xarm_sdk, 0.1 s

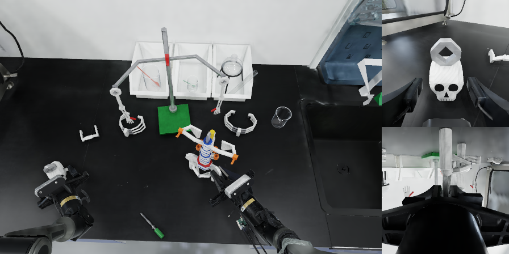R 411 -87 91, 77 61 -20, -62 79 0, 8. L 396 434 31, 71 62 -34, 65 -76 -2, 68. Camera 170 -13 839, 47 2 -88, 4 -100 0
right.set_servo_cartesian([411.4, -87.5, 91.4, 179.8, 78.3, -141.9])
right.set_gripper_position(69)
left.set_servo_cartesian([396.2, 434.2, 31.2, -176.2, -70.2, 36.9])
left.set_gripper_position(590)

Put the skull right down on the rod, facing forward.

right.set_servo_cartesian([411.5, -87.4, 91.4, 179.8, 78.3, -141.9])
right.set_gripper_position(0)
left.set_servo_cartesian([397.1, 433.4, 30.3, -178.7, -69.6, 38.8])
left.set_gripper_position(241)
